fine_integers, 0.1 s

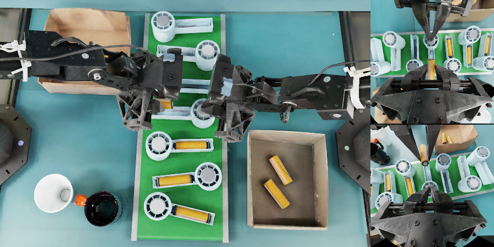R 74 -56 97, 12 66 -74, 98 -18 0, 0. L 77 46 121, -1 -43 -90, -100 3 0, 20. Camera -156 -17 781, 27 1 -96, 2 -100 -1
7391,-5595,9682,-19715,-16400,-7602,0,7690,4603,12137,19414,-19991,4389,1992

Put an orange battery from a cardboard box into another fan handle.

7353,-6107,8727,-19930,-16550,-7311,0,7622,3419,11690,19480,-19944,4395,0
